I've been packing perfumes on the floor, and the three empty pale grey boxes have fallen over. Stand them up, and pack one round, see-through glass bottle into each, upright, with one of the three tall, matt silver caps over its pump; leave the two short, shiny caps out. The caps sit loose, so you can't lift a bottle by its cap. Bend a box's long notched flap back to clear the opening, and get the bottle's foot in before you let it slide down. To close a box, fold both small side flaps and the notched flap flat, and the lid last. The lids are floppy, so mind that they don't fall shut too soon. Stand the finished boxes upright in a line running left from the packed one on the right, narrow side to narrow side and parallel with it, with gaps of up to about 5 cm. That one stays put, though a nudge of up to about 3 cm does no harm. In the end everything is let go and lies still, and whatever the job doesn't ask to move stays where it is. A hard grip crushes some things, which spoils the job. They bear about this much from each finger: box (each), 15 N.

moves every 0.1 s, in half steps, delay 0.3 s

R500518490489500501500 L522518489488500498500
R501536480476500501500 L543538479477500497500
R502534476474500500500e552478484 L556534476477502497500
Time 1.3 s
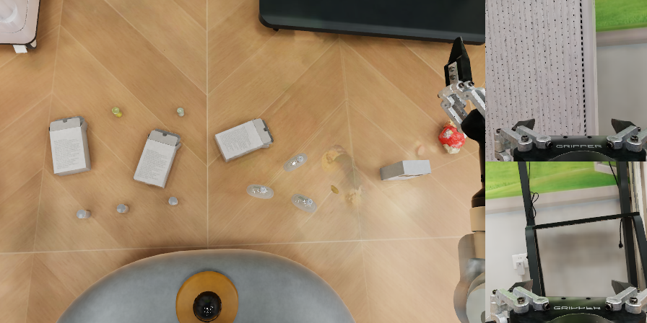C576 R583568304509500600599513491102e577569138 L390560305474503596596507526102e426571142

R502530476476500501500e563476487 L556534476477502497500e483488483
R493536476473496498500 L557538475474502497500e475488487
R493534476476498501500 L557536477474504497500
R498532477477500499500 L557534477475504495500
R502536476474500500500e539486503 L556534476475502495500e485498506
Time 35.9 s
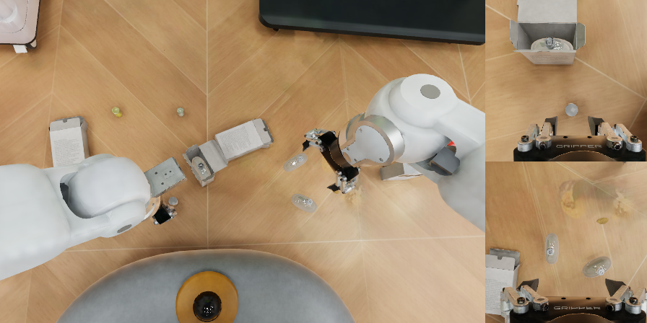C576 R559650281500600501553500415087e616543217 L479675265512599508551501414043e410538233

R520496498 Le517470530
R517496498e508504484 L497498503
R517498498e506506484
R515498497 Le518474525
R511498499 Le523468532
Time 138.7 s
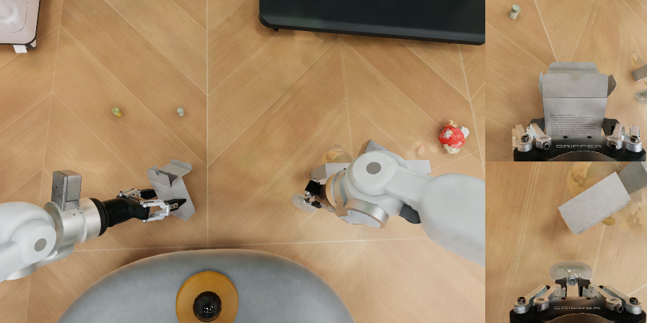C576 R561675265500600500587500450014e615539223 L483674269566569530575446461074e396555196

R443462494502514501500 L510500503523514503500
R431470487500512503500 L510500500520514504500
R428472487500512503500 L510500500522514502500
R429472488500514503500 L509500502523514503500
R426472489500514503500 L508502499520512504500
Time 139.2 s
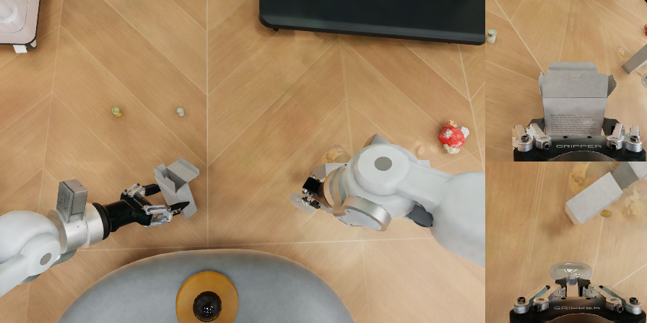C576 R553663264501600501582500443014e616538222 L485674269569564535569457442074e397556197

R429472488500514503500e475534495 L510500500520512504500
R425472487500514503500e471538494 L509500502523512503500
R426474486500514503500 L509500502523512503500
R425472487500514503500 L508502499522512505500
R426470489499514502500 L510502498523512506500
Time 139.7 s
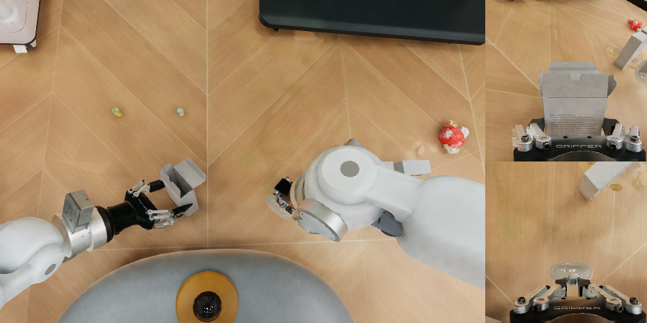C576 R537657261501600501574500432014e611543223 L488673270571558540563474427074e399557197

R428472487499512502500 L508502499522512505500e509510492
R428470490500514503500 L508504499520510504500e514512493
R430470494502514501500 L506506502520506504500
R433472494502512501500 L507508501517506504500
R453480497500506503500 L505508497509506502500
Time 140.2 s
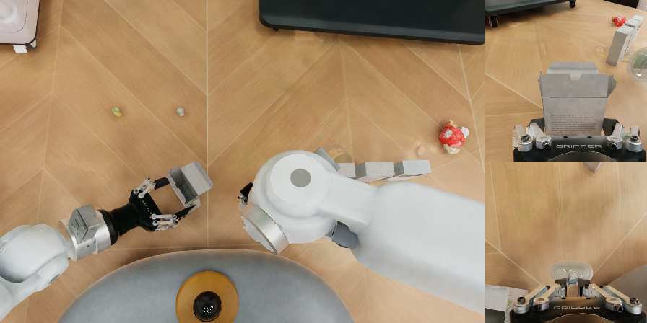C576 R521650257501600500564499423014e602548226 L490672271573552544555493417074e401559197

R464484499500506503500 L501514498
R469484500502508501500 L498518499
R466484498502506501500 L501518498
R470486499502504501500 L500516497502500501500
R476488501500504500500 L500514497
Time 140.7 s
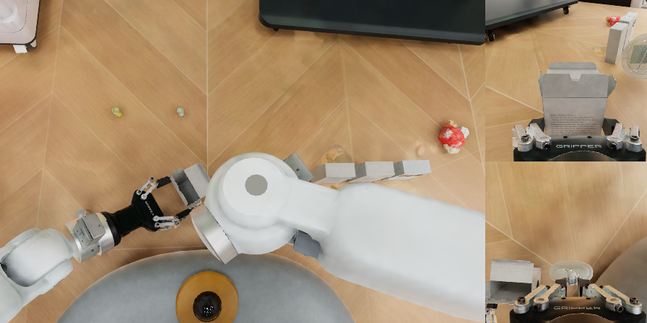C576 R510646256500600500557500418014e595551229 L491675271574550545552500415074e404561197

R482490500 L501512496
R485490503502504501500 L501510498
R486492501 L501510496
R482492500500504500500 L500510497e509510489
R483492499 L501508496e509510489
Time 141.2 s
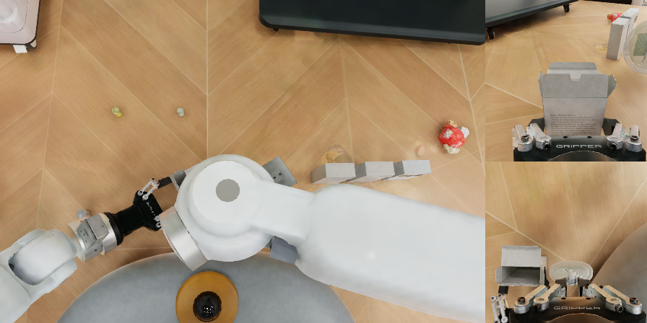C576 R505644255500600500554500416014e591552230 L491678271573550546552501415074e407562197

R490494502 L499504502
R499496504
R499498504
R499498504
hold
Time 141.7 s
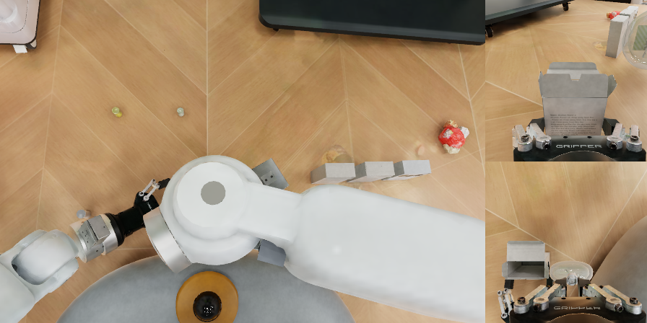C576 R502643254500600500553500415014e588552231 L490679271573550546552501415074e409564196

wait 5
R486500527
R472502552 L502502501
R467500566
R468502564
R465504564
R469504557
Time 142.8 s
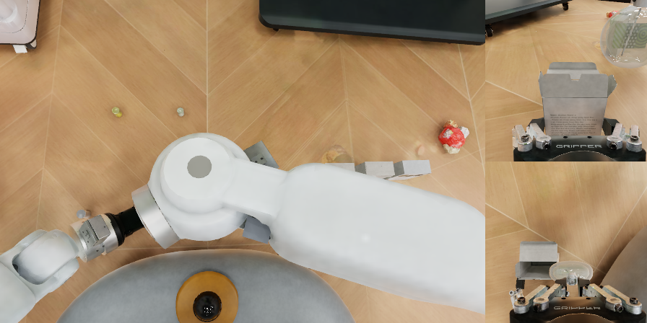C576 R498643263500600500553500415014e583552234 L491679271574550546552501415074e409564196

R477518531
R486532507
R481526485
R470516473
R480510483
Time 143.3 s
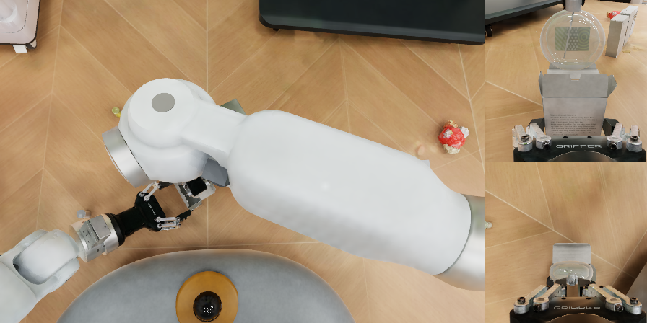C576 R491646274500600501553501415014e574552238 L491679271574550546552501415074e409564196

R499510494 Le502504488
R512520502 Le502506488
R508530499
R504522495 L501502496500502500514
R499510494 L500502497502502501512
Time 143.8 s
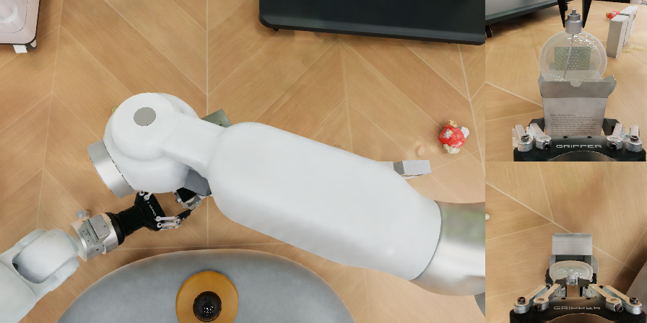C576 R488648272500600501553501415014e570553237 L491679271574550546552501415074e409564196

R498504496 L500500500502500501509
R499504494
R499502494
R499502494
R500502497
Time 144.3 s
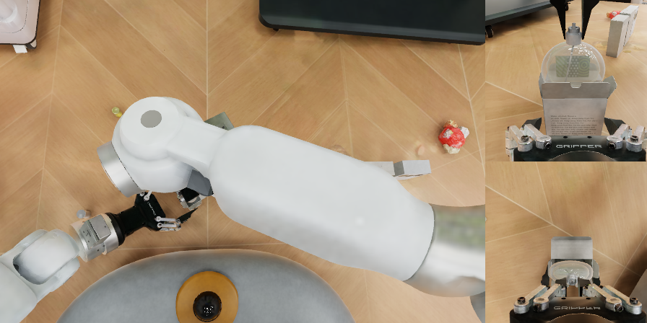C576 R489651272500600501553500415014e570554236 L491679271574550546552502415086e409565195

hold
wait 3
R500512500 L477486487
R500524500 L458472473
R500530497 L443466466
R500530497 L453462466
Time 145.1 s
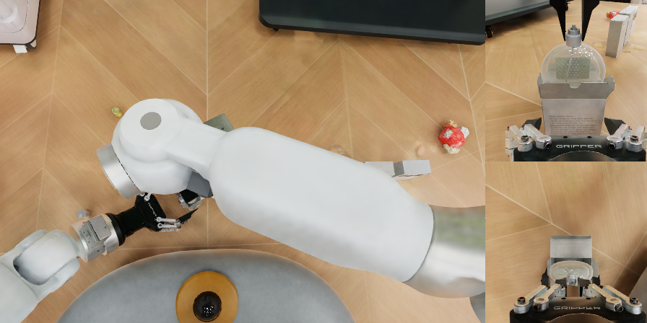C576 R489652271500600501553500415014e570555235 L490678270574550546552502415086e406563194

R500540497 L455468470493498502500
R500550497 L451474475489496507500
R501556496e480526473 L447484485483492512495e452464473
R501556498e478526474 L444496490475490518495e458466478
R498548496 L444496495473486520492
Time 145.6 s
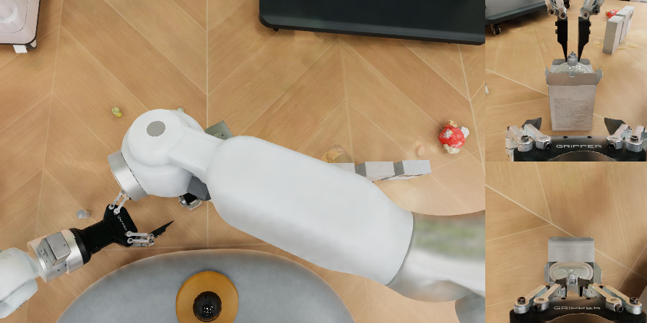C576 R489661271500600501553501415014e567557233 L475672262571554545553500415086e393555188

R498538499 L446494500475486518492
R499534502 L447494498475486521492
R499532502 L443496500477484522492
R500520500 L446494500478484521492
R498506499 L444498498477484522492
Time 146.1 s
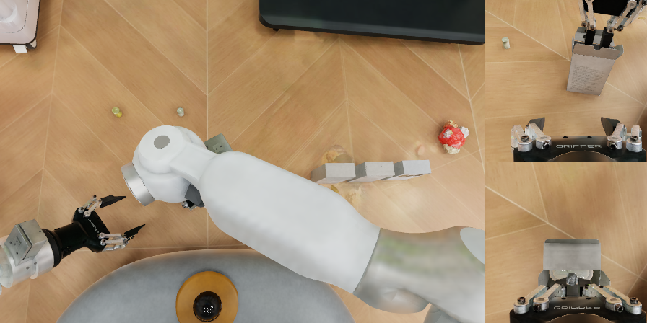C576 R489673271500600500553500415014e562561229 L458673259553577536564492424075e384546185

R497498500502500501514 L442498501478482523492
R496498502502500501510 L443498503481482523492
R499498502502500501507 L469496503490490512492
L473496504491490511492
L463502498487488515492
